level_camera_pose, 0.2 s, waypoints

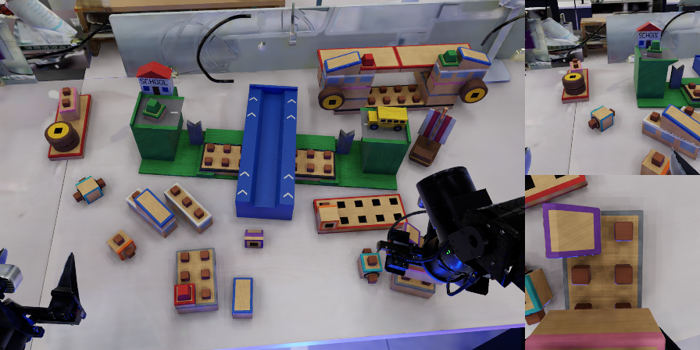R 252 630 262, 6 96 26, 97 1 -24, 63. L -297 565 242, 4 12 99, 100 3 -5, 88. Camera 710, 1 83 56, 100 -1 0
R563657316506596526597501476063 L426641311504512599600503495088

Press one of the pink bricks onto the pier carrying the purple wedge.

R563658316506596526597500475023
